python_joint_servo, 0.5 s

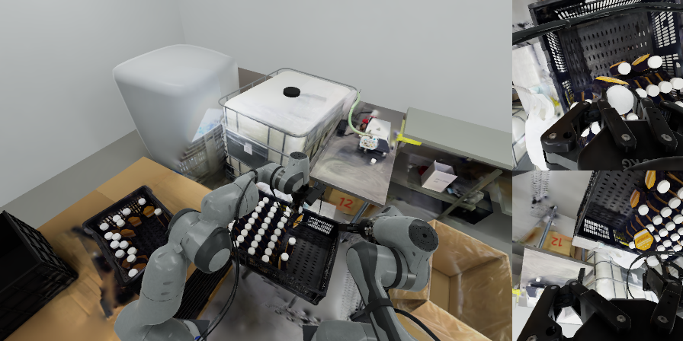R joints -3 -64 -7 -161 -2 126 -5, 349 -358 498, 50 2 -87, 1 100 2, 87. L joints -24 34 -22 -79 0 112 -92, 517 -193 341, -13 -16 -98, -77 64 0, 36. Camera -44 22 1228, 68 1 -73, 4 -100 3
right.servo_j([-0.057, -1.119, -0.129, -2.811, -0.036, 2.204, -0.095])
right.gripper.move(0.087)
left.servo_j([-0.412, 0.598, -0.393, -1.380, 0.008, 1.954, -1.601])
left.gripper.move(0.036)

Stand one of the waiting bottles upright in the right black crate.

left.servo_j([-0.489, 0.786, -0.364, -1.220, 0.043, 1.982, -1.627])
left.gripper.move(0.000)
